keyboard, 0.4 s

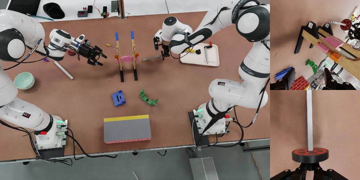R 226 985 759, 9 99 11, -13 -9 99, 17. L -229 899 641, 84 48 -25, 53 -73 43, 62. Camera 1050, -1 91 42, 100 1 0

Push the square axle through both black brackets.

R> f2 w1 x17 L> x1
